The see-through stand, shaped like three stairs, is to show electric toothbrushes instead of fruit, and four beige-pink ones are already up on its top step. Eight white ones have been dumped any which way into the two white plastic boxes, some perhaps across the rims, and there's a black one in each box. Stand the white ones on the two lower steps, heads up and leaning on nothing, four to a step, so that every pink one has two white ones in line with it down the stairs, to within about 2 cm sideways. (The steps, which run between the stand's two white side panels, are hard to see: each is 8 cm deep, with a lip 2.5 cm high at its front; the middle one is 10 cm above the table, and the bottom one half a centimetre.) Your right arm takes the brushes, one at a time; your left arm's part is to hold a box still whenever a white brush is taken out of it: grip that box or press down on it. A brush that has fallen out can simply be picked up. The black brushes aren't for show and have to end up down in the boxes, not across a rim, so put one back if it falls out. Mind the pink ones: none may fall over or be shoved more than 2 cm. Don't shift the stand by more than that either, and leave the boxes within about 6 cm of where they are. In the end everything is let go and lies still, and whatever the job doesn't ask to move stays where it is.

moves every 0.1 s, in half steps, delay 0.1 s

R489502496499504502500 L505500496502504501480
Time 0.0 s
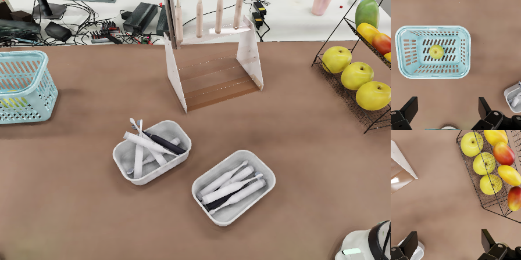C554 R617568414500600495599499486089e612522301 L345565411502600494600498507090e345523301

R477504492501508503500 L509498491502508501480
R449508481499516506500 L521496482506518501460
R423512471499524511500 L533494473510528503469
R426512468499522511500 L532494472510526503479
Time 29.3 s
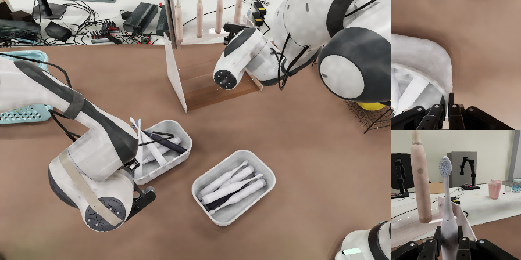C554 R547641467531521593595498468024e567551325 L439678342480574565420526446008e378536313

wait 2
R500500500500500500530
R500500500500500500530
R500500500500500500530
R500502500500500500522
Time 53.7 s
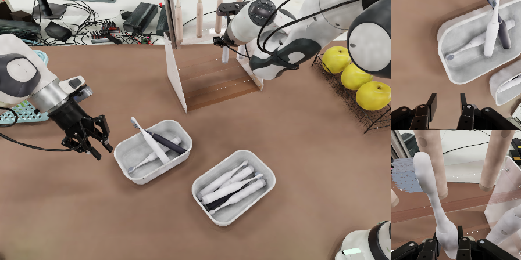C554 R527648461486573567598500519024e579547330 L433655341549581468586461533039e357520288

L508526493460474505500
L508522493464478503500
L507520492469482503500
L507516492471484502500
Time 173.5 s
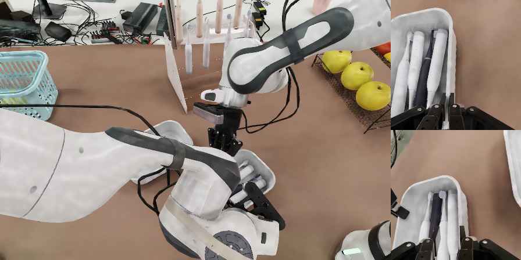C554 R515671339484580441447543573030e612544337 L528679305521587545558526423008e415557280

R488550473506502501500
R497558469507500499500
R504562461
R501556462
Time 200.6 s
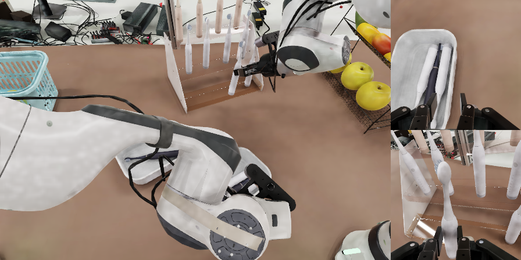C554 R536650424443563553577517562023e594529314 L530663306522588541570515430039e410549280

R499538575528490479490 L450454495464462473500
R494544561519494486490 L444456494464462473500
R492548551512496491490 L440456492464462475500
R493550533508496493490 L436458492463460477500
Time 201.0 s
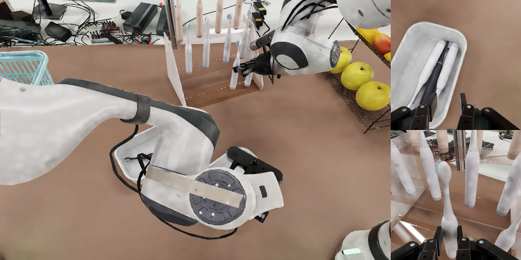C554 R537655434446561558575503566023e591534321 L527657307526591532582496444039e404543283

R495550522507498495490 L433460493463460477500
R498540512507498495490 L432464494463460477500
R498530508506498497490 L429468495463460480500
R499516506505498496490 L429472495462460481500
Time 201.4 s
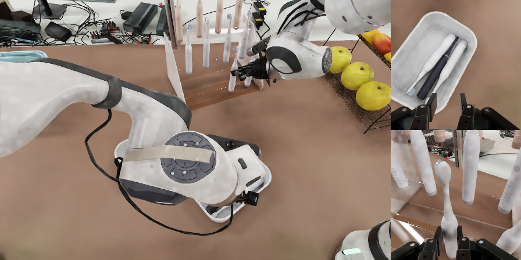C554 R536662437446561558574502567023e589539326 L521652308530593520591479463039e397537286

R499506506505500496490e478504495 L429476495464460482500
R500500504505500496490e477502492 L429480495464460482500
R499498502505500496490 L429484497465460485500
L429488497464460487500
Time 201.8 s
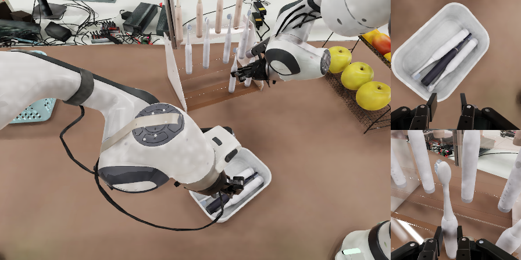C554 R536663438446561559574500568023e587540327 L514650308534594509594467487039e391533288

L431492500466460488500
L433498501466462488500
L435502502466462490500
L438510504468464491500
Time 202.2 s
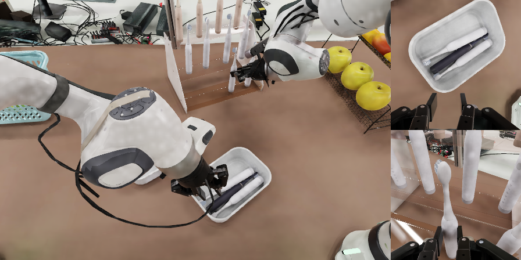C554 R536663438447561559574499567023e586540326 L507651308538593497592463514039e386530291

L442516505469464494500
L449522506471466495500
L455522507474468497500
L464522507479474497500
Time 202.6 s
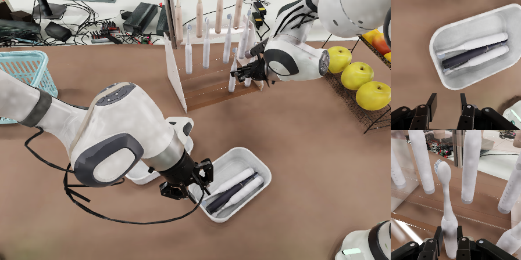C554 R536663438447560560574499567023e586540326 L501654309541590486586467538039e383529294

Re490500494 L474522506483478497500
Re490500494 L479520504488482498500
L483520506490486497500
R498502495 L483520506492486498500
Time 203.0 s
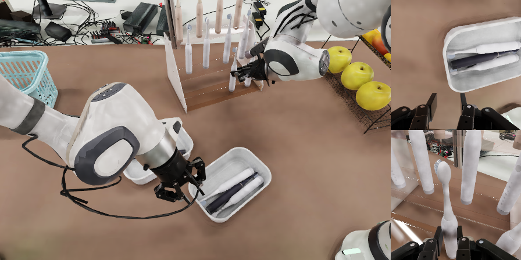C554 R536663438447560560574497568023e585540326 L498657309542588481581472551039e382530297

R500502496 L484514507497490498500
L487514507497492498500
L487512507497492498500
L487508507499492497500
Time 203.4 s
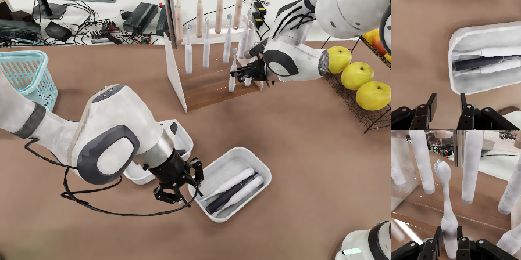C554 R536663438447560560574498567023e584540325 L497659309543587478579475556039e382531300

L489506508
L489502508
L490500506
L489500508
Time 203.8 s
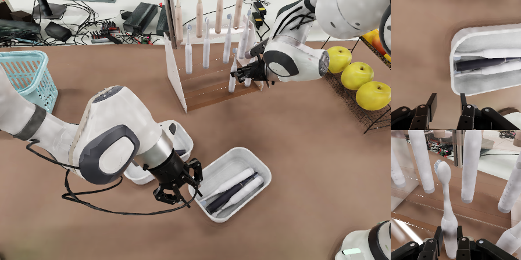C554 R536664438447560560574499567023e584540325 L497660309544587477578476558039e382532301

L489500508
L488500505
L491500504
L495498502
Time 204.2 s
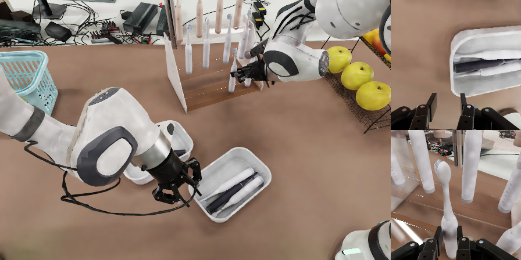C554 R536664438447560560574499567023e584540325 L496661309545587479577474559039e382531301

L497498501
L497496501
L497496501
L497496501
L497496501
hold
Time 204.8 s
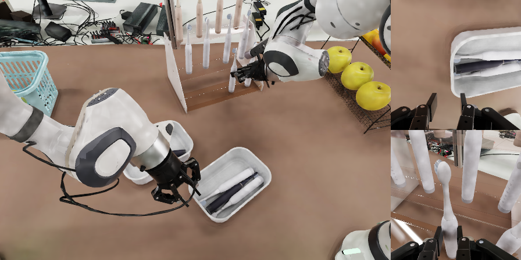C554 R536664438447560560574498567023e584540325 L496660310545587479577474558039e381531301

hold
hold
hold
hold
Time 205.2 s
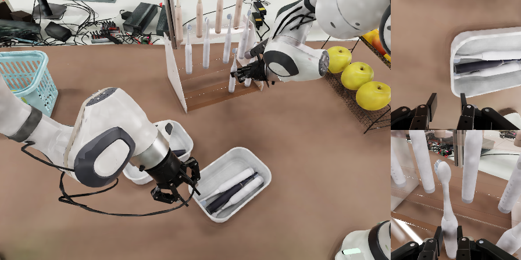C554 R536664438447561559574498567023e584540325 L496660310545587480577474558039e381531301

R501500498
R501502498501500503490
R501506498
R503508499
R503510499
R503510502
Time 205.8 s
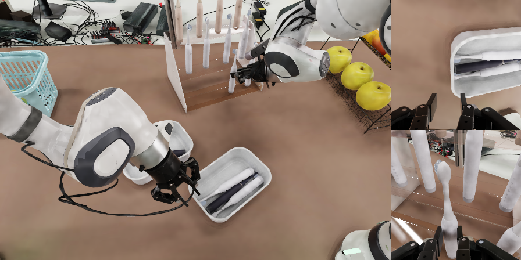C554 R536664437446560559574499568023e584540325 L496660310545587480577474558039e381531301

R503510504
R502512505
R502514505
R502516505
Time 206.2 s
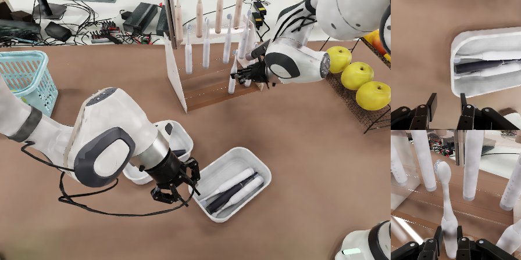C554 R536665437446560559573500568023e584540325 L495660310545587480577474558039e381531301

R501518507e484512505
R501520507e481514505
R500522509
R498524508
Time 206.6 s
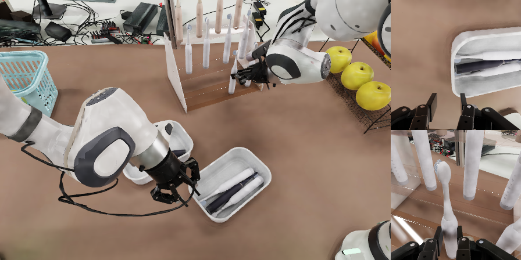C554 R536665436445560559573499568023e584540325 L495660310545587479577474558039e381531301

R500526509
R500528509
R500532509
R500500500500500500490
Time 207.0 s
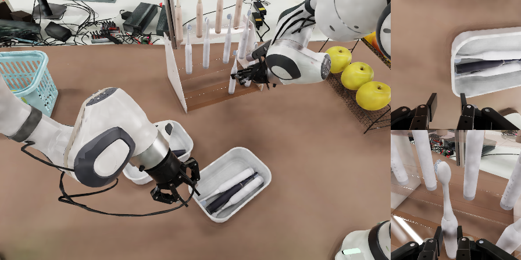C554 R536665436445559559573499568023e583540325 L495660310545587479577474558039e381531301

hold
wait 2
R500500500500500500531 L502494501503500504500
R500500500500500500531 L500490500506498506500
R500500500500500500531 L502476501515496511500
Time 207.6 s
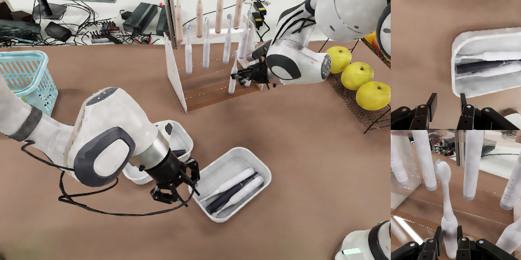C554 R536665436445559559573499568027e583540325 L495660310544587480577475558039e381531300

R500500500500500500523 L502466497522494514500
R505500496500500500514 L504452493529490521500
R508498490 L503444490535488524500
R519490478 L504442489538486526500
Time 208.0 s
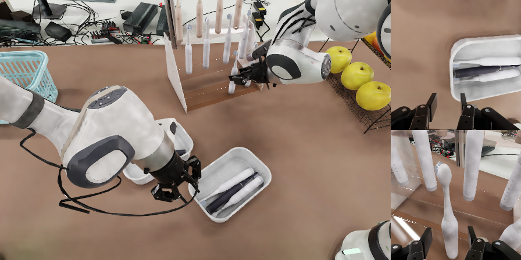C554 R536665436445559559573499568054e583540324 L495657311536593491578475558039e381528292

R528482470 L506446490538486526500
R541468452 L509456491540486527500
R547460437 L513466493540486527500
R536464447 L515482494527490517500
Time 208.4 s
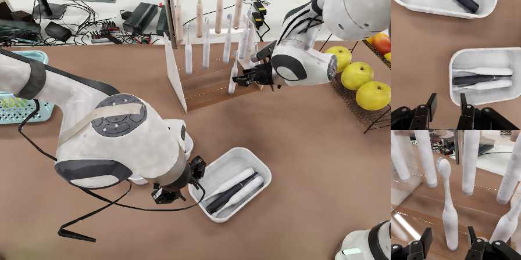C554 R540663432446560559574500568054e586537322 L494648310521597513578475558039e380526283

R526460437503494499500 L518492492526490519500
R518460427503492499500 L518500492528490520500
R512466438503492499500 L521506491523494517500
R492466432503484499500 L529514484524494518500
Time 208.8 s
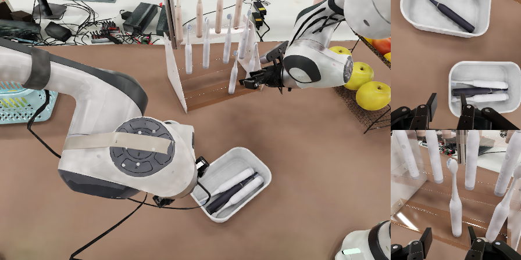C554 R544659423445560558573502568054e590531315 L493644310510595529577474559039e381526280

R471466429500478500500 L529520484525494521500
R465472435500478500500 L528522486523496520500
R448474437496476500500 L531528481523496520500
R437476440494472499500 L530532483523496520500
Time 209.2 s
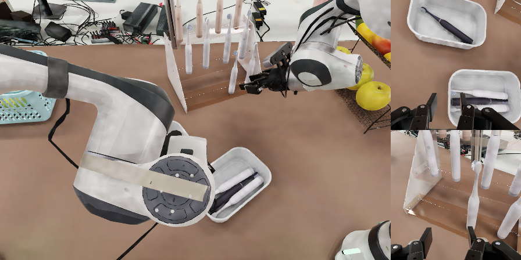C554 R541655414440561552566502575054e594527309 L493643310499591541576474559039e387529278

R430478440493470501500 L530534483525496521500
R427480438491468500500 L531540481525496521500
R428484437492468498500 L531546481527494522500
R432486437490468497500 L531550481525494521500
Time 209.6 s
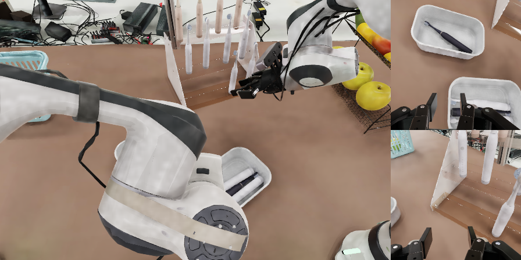C554 R531653404432563538553505585054e595525305 L493644310487584553576474559039e394534275

R434486433491470495500 L531556481527496522500
R438486431490470494500 L530562480527496522500e588590448
R442486431490470494500 L530564480525496521500e584594444
R447486427489470491500 L528564479523496520500
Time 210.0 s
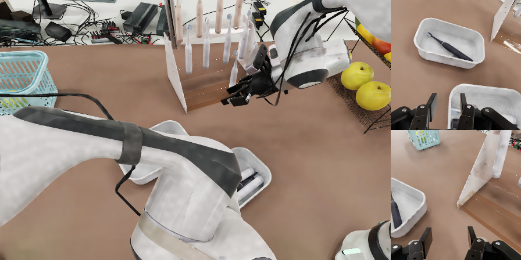C554 R521652392429567522537509592054e595524303 L494649309476574563576474560039e404542271

R451486427490470490500 L526564478522496519500
R457486430491472491500 L525560480518498517500
R460488427491472488488 L524554481515500515500
R462488424491470488488 L523548483511500513500
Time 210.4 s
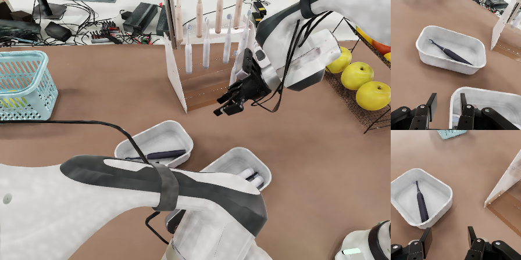C554 R514651380431572505521514597053e595523300 L495654309468564570576473559039e412551265

R467490431492474486490 L520542484508502511500e535562462
R471490429493474484490 L520534484503502506500e525548464
R476490425494472483490 L515532481499504506500
R479490435494476485492 L510530474494504506500
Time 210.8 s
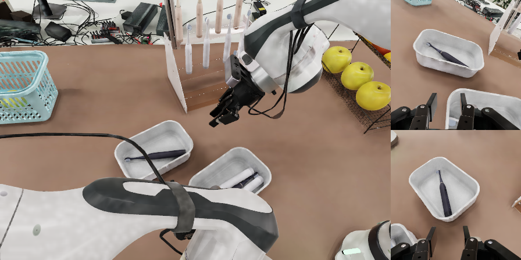C554 R510651367438577489507519598036e595522297 L496656310465558574576471558039e415557262

R485490432496474482500 L508532473492504507500
R488492427497472477500 L506532473492504507500
R491490442499478481500 L506534473492502507500
R495490440498478478500 L505530478494504506500e508522473
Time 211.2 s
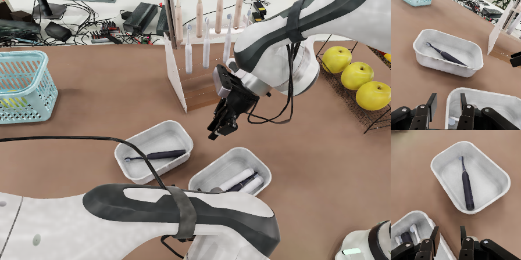C554 R509652354449583477494523597032e596522295 L497656309465558574576472558039e416558261

R500490434500474475500 L506522485495502504500e506518473
R509492430503470470500 L507512492
R512490429505470466500 L508506498
R515488435511470465500 L505502503
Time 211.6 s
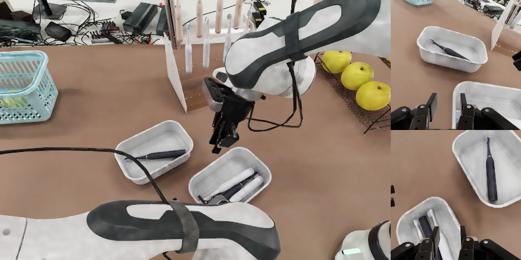C554 R511653342467590470482526595032e596521292 L497660306464558573577475558039e417561257

R520488444513472464500 L501500507
R522486457517472466500 L499500506
R524484465520474468500 L497500501e494496485
R524480477525474468500 L497500498e495498481
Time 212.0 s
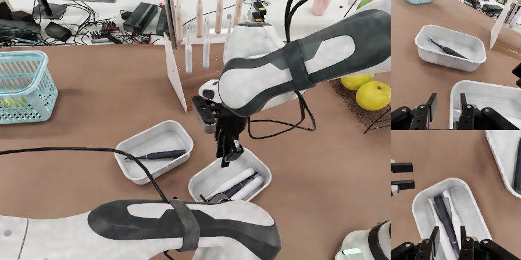C554 R517653333493596472472525593032e597520288 L498660307465559573577475558039e417562257

R525478484526474469500 L497498498
R520474493530476471500 L495500497
R518472501533476473500 L495502497
R510468508535478478500 L493504501
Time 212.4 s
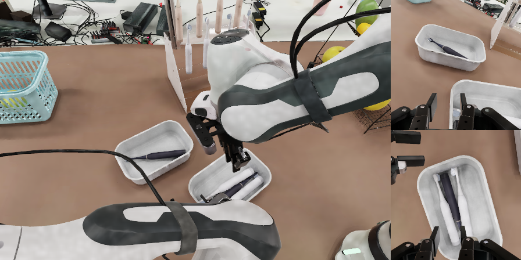C554 R524652330515598485463519591032e598520285 L498659306465559572577475558039e417562255

R503468511532480484500 L494502503
R499470511527484488500 L496500503
R493472512524488490500 Le495500484
R490472513522488494500 Le495500481
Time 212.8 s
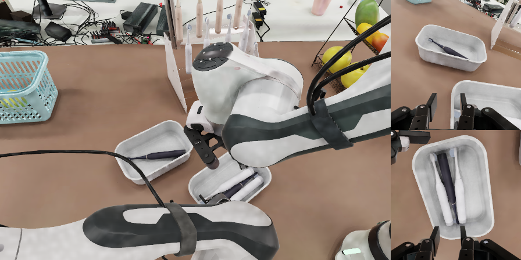C554 R528649331527596503455510589032e600519282 L498660307464559572577475558039e416562255

R487474511521488496500
R484478507514492499500
R482480504512494500500
R482480504512494500500 L501504503
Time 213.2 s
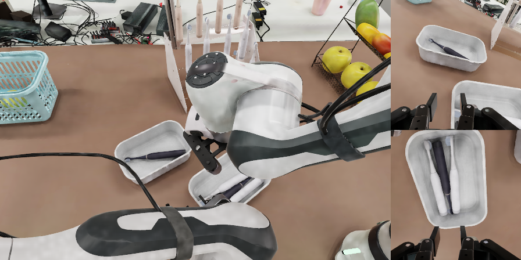C554 R529647333531594514450504587032e600519280 L498659306465559573577475558039e416562253

R481484501508496502500 L500502504
R479486497505498503500
R479488497
R479490497
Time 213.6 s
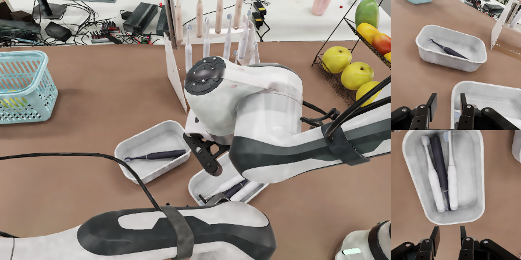C554 R529646334532593518449501586032e601519280 L497660307465559572577475558039e416562253

R477490496
R477490496
R479490497
R481492501
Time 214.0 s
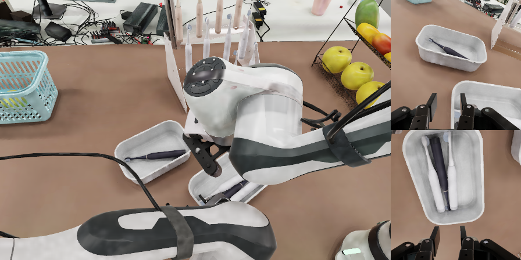C554 R529645333532593519449500586032e601519280 L497660307465559572577475558039e416562253

R485496503
R489498503
R493502501
R496504500
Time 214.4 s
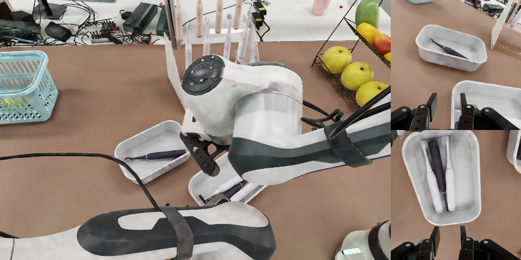C554 R527644333531593519449499586032e601519279 L497660307465559572577475558039e416562253

R498506499
R498506499
R498506499
R498506499
R497504501
hold
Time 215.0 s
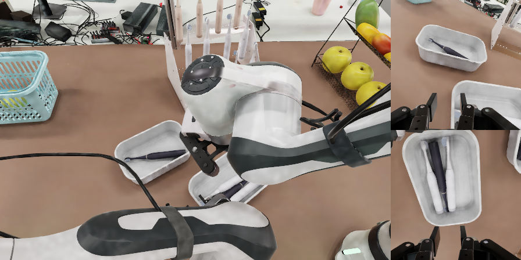C554 R527644333531593519449500586032e601519279 L497660307465559572577475558039e416562253

hold
hold
hold
hold
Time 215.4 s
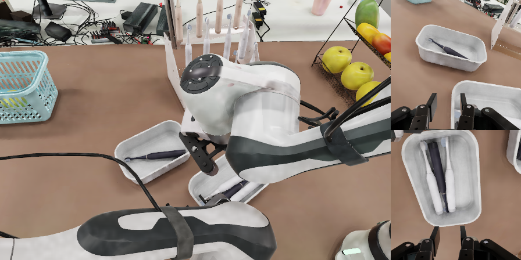C554 R527645333531593518449500586032e600519280 L497660307465559572577475558039e416562253

hold
R502508501 L503510502
R506518501 L507522504
R510538503499498502500 L512548507
R515554506 L518568512
R518550505 L518566512
R522552505499498502500 L521564516
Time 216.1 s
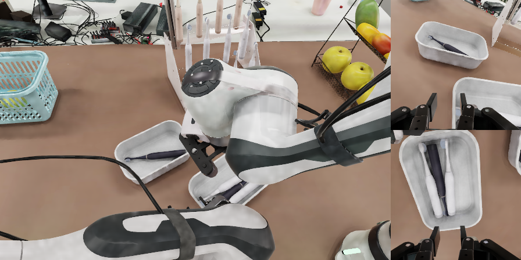C554 R527649334530594517449501586032e599519281 L498664307465559572578475558039e417564252

R521546507 L521558512e524558495
R520542509 L522550510e520554493
R520534509 L520540509
R517526510 L518532508
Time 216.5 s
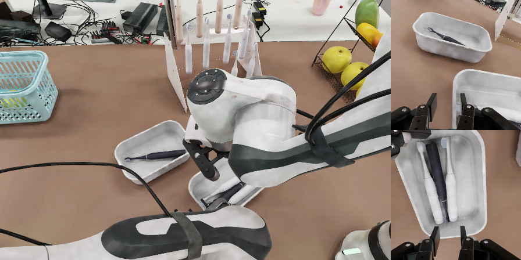C554 R528655334529594515449502586032e596520283 L499672308464560572577476559039e420570252

R516520509 L518528505
R516518509 L515528506
R516516509 L513528505
R516514509 L512524507
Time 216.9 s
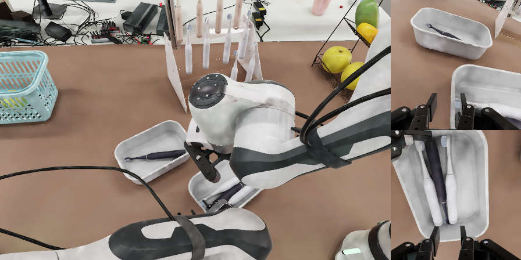C554 R528658334529594515449502586032e595520285 L500675309464560572577475559039e421573252

R516512509 L512524507
R514508508 L512526507e508536490
R514506508 L512522507e508532490
R514504508 L510516508
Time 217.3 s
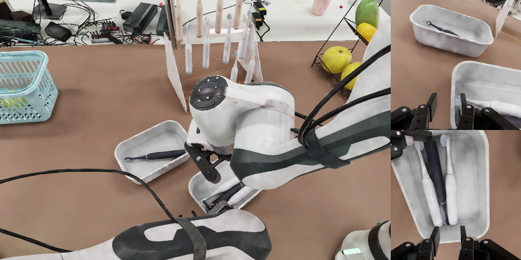C554 R529659334529594515449502586032e594520285 L501677309464560572577475559039e421575252

R514504508 L509512505503502499461
R511504504 L508510502503502499461
R509500500 L508508502502500501464
R504498497 L505508503502500501474
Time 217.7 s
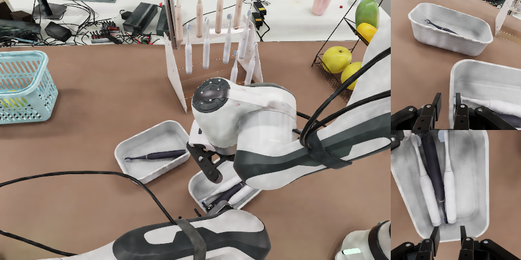C554 R530660335529594517449501586032e594520285 L501678309465560572577475559021e421577251

R502494497 L503508504502500501484
R499494497 L499510502502500501492
R499494497 L498510499502500501492
R501494498 L498510499502500501492
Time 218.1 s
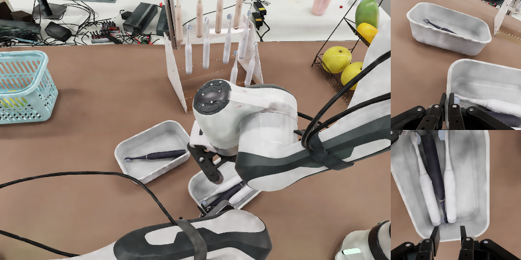C554 R530660335529594517449500586032e595520285 L502678310465560572577474558008e422577251

R503496499 L497510501
L497510501
L497510501
L497510501
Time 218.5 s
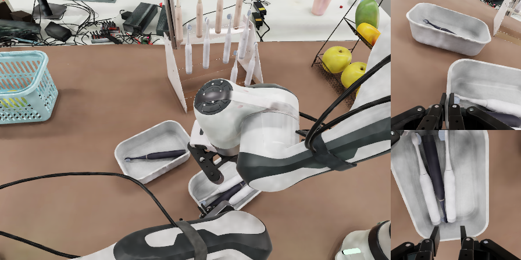C554 R530660335529594518448500586032e595520285 L502678310465559573577474558008e422578250

L497510501
L497510501
L497510501
L497510501
L497510501
L497510501
L497510501
L497510501
L497510501
L497510501
L497510501
L497510501
R502508501 L498510499
R503514502 L498510499
R509534505 L498510499
R511550509 L498510499
R512568511 L498510499
R513580514502500501500 L497510501
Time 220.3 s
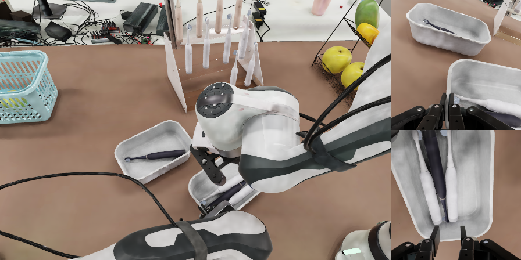C554 R532662335530594517448501586032e594521286 L502678310465559573577474558008e422578250

R510582515 L497510501
R508580514502502501500 L498510499
R503572511 L498510499
R499564511 L498510499
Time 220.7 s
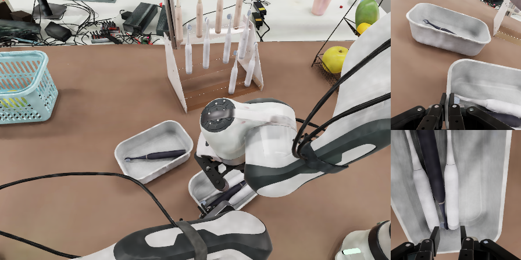C554 R535672336531593518448501585032e589523291 L502678310465559573577474558008e422578250

R495556509 L498510499
R493552508 L498510499
R491544509 L498510499
R491540509 L498510499
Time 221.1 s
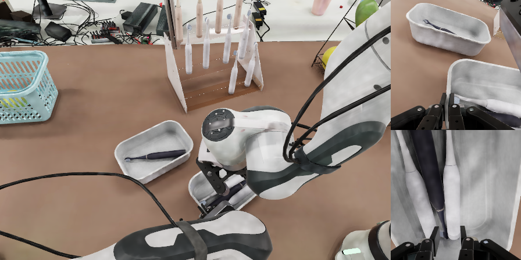C554 R537679337532593518448501586032e585525295 L502678310465559573577474558008e422578250

R487530511 L498510499
R483524514 L498510499
R479520518 L498510499
R477518521 L498510499
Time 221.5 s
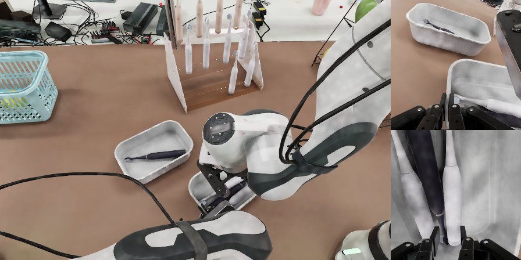C554 R537682337532593518448501586032e583526297 L502678310465559573577474558008e422578250

R475520520 L498510499
R474524518 L498510499
R474528513 L498510499
R475530509 L498510499
